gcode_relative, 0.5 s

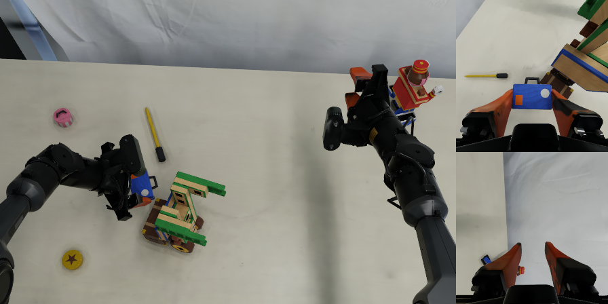R 487 -255 297, 91 20 -35, 36 1 93, 47. L 347 160 114, 23 -49 -84, -93 -35 -5, 68. Camera -17 -42 989, 46 2 -89, 4 -100 0

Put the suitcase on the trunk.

T1 G91 G1 X0.0 Y0.0 Z0.0 A0.0 B0.0 C0.0 S46.3
T2 G91 G1 X-23.4 Y-7.5 Z-11.7 A-0.6 B2.1 C-4.3 S26.3
